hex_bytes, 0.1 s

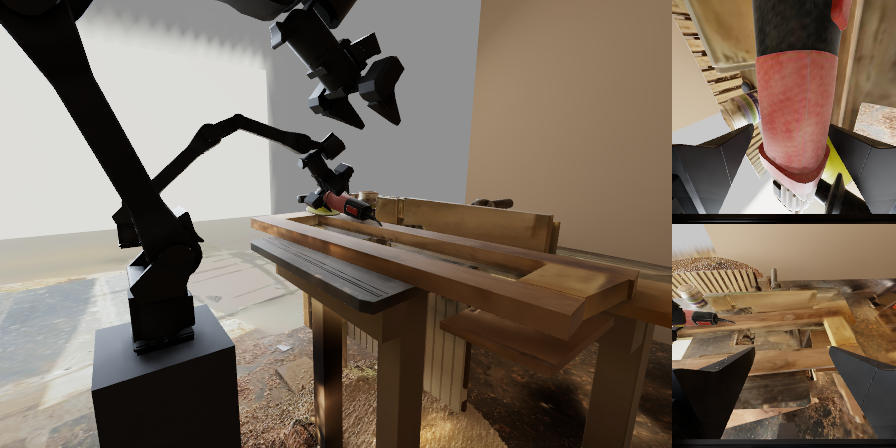R 68 -70 570, 64 62 45, 57 1 -82, 86. L 8 125 1090, 42 73 54, -67 65 -36, 86. Camera 216, 0 19 98, 100 0 0

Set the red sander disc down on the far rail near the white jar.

8008008008008008000007FC7FA7C5800800800000
